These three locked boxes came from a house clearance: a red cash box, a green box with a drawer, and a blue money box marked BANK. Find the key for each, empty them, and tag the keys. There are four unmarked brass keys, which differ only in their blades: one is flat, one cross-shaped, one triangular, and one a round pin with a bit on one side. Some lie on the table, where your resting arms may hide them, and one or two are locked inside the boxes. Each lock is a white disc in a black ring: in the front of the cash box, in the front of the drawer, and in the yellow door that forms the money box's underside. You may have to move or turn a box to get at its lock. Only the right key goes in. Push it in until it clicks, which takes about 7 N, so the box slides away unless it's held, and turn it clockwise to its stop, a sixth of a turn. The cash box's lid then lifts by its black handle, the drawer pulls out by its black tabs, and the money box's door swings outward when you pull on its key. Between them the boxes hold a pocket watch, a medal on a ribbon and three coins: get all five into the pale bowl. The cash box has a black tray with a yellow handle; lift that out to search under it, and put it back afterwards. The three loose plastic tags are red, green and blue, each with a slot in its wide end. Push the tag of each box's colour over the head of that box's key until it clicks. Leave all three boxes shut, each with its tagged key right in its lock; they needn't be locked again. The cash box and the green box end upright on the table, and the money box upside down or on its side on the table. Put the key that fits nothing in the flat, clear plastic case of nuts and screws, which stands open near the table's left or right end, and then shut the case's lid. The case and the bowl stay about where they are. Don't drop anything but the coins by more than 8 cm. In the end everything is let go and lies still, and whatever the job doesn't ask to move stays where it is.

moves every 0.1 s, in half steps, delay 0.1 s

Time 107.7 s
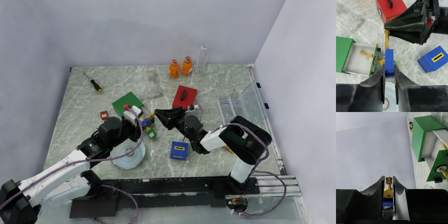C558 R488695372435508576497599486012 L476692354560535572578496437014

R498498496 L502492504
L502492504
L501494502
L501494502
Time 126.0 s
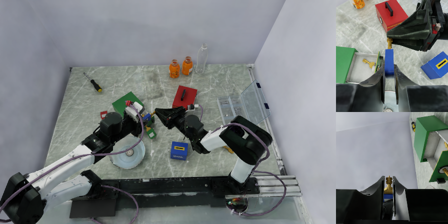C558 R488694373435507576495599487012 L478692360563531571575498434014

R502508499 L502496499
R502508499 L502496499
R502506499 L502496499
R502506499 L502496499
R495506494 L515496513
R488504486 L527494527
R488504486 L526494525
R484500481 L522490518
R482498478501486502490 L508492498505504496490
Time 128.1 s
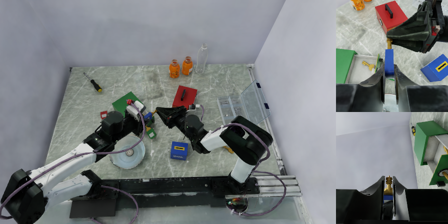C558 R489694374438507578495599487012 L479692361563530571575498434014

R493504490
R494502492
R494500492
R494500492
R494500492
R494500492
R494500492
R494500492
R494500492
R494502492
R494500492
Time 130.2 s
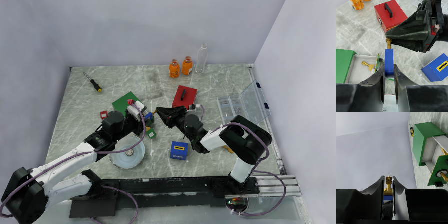C558 R490694375439508579495599487012 L479692361563530571575499434014

R491500487500492500490 L498498496
R491500487500492500490 L498498496
R491500487500494500490 L498498496
R491500487500494500490
R492500488500494500490 L498498496
R492500488500494500490 L498498496
R492500488500494500490 L499498498
R491500487501494502490 L498498496
R491500487500494500490 L498498496
R492500488500494500490 L498498496
R492500488500494500490 L499498498
R481496476500494500490 L510492511
R469494464500494500490 L520488523
R472494465500494500490 L520486523
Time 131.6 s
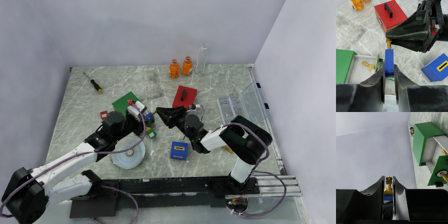C558 R490696375439509579497599486012 L480693362563532571575499434014

R470486466502492504490 L519478520
R477478471506486508490 L504472500504500494490
R485476483506484508490 L491476487505500493490
R484476481506484508490 L491476487505500493490
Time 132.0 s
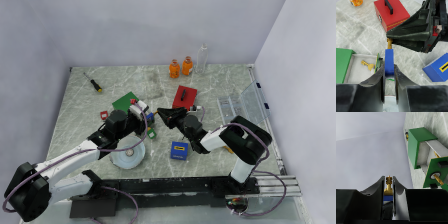C558 R491697375442511581498599485012 L480694363563533571575499434014

R484482481504484507490 L492482488504500494490
R488490486503490505490 L497488495
R492494488502492504490 L497492499
R492494488501492502490 L497492499
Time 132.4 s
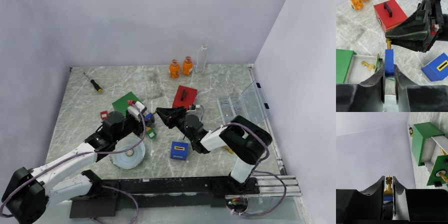C558 R490695374439508578496599486012 L480693361564530571575499433014

R492494488501492502490 L497492499
R492494488501494502490 L497494499
R492494488501494502490 L497494499
R492494488501494502490 L497494499
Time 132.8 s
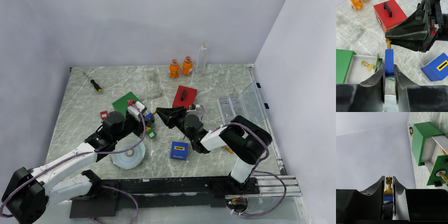C558 R490695374438508578496599486012 L480693361564530571574498433014

R492496488501494502490 L497494499
R492496488 L497494499
R493498490 L498496501
R494498492
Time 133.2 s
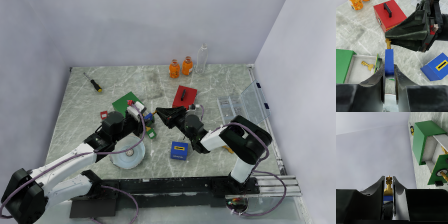C558 R489694374437507577496599487012 L479692361564530571574498433014

R494500492
R494500492
R494500492
R494500492
R496500491
R494500492
R494500492
R494500492
R494500492
R496500491 L486498489
R496500491 L472498478
R496500491 L458498465
R502504499 L453502459497500499490
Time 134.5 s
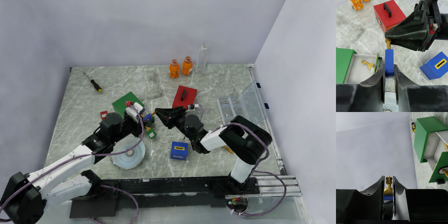C558 R487693371433505574495599488012 L477691358565529571574498433014

R511510513496508497490 L465506461
R521514525496516495490 L479510466495500503490
R529518537495522494490 L495514471493498504490
R531520540495524494490 L505516473493496504490
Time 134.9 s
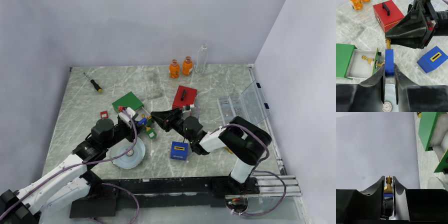C558 R484691367426503568494599488012 L474689353566527570574497432014

R532522542495526494490 L505518479493496504490
R532522542496526493490 L505520482493500504490
R532520542496526493490 L505520496493502504490
R532520542496526493490 L507522505493504504490
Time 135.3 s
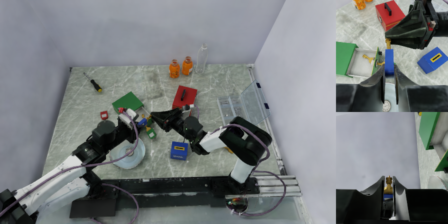C558 R484691366426503567494599488012 L474689352563527573576498435014

R532520542496526493490 L509522513493504504490
R531516540497524495490 L510520520493504504490
R526512534498522496490 L508514512495506503490
R523504529501520497490 L505508506496506502490
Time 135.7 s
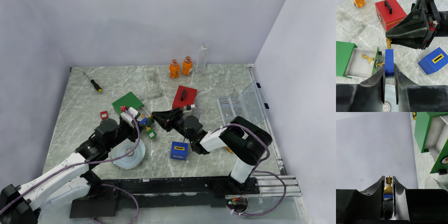C558 R485694369429508570496599486012 L475692355563529572576497435014

R518500522502516499490 L501504502499506503490
R516500519503514501490 L500502500499506503490
R510498511503508501490 L501504497497506504490
R487472486505494511490 L494520496493502508490
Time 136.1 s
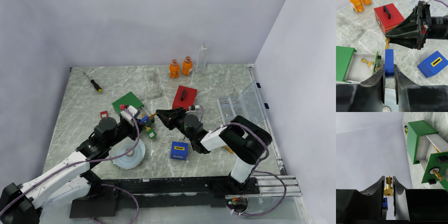C558 R492703375441518579504598481012 L477686356568521571573496432014

R471434477513484522490 L485544496486496516490
R470422479515484526490 L479560497481494520490
R472424480515486526490 L477564498479492521490
R474428484514488524490 L477566498479492521490
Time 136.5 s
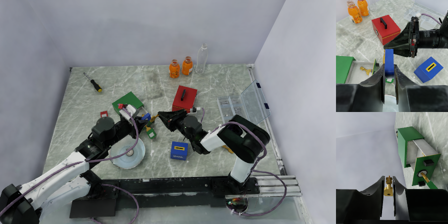C558 R491703374440518578505598481012 L478684356569517570572496430014

R482434491512490521490 L477564498479492521490
R490448498510494515490 L478558495480494519490
R495464503507498510490 L481548494483494515490
R495480504505500506490 L486536494487496511490
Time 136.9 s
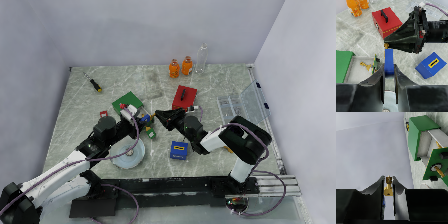C558 R489697372435511575499599485012 L477688356567523570573496432014

R497484504504500505490 L489534492489498510490
R498486505503502505490 L491532491489498510490
R498486505503502505490 L491532491489498510490
R497484504503500505490 L492530493490500507490
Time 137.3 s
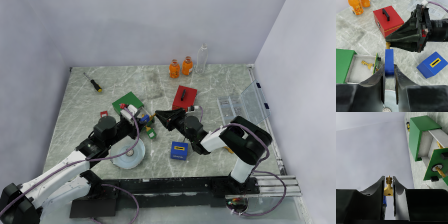C558 R488697372435510576498599485012 L476688356566525571574497433014

R498486505 L496528493492500506490
R503512501 L503506496
R505530497494502492490 L507492501505502496490
R505532497493502490490 L507488501506502495490
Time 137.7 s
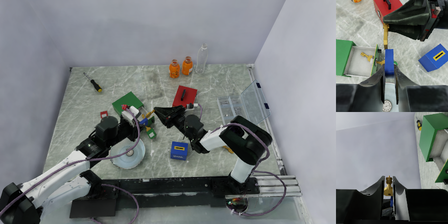C558 R487691372434503575492599489012 L475693355564533570575497434014

R505532497493502490490 L507488501506502495490
R506532499493502490490 L507490501506502495490
R505530497494500492490 L505488502505502496490
R505526497496500493490 L505488502
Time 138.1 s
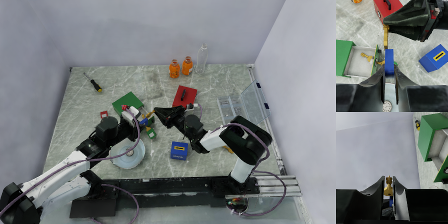C558 R487692372434505575493599488012 L475693355564532570575497434014

R505520497497500495490 L503490501
R502514499 L503492501
R500510500 L500496500
R500506500 L500496500
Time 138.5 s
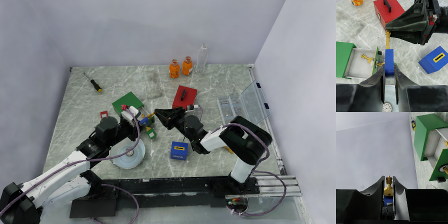C558 R488694372434507575495599486012 L475692355564530570575497434014

R500506500 L502496499
R500504500
R500504500
hold
hold
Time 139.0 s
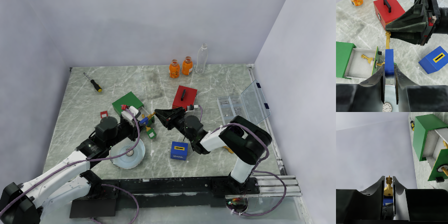C558 R488695372435507575496599486012 L475692355564530570575497434014

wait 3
L498496505503502496490
L496498511506506495490
L498498510506506495490
L498502510505504497490
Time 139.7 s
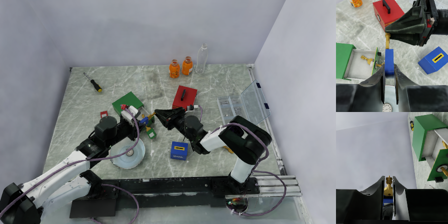C558 R488695372435508575496599486012 L475691356566528570574496433014

L503510505
L504512507
L507512510
L509510513
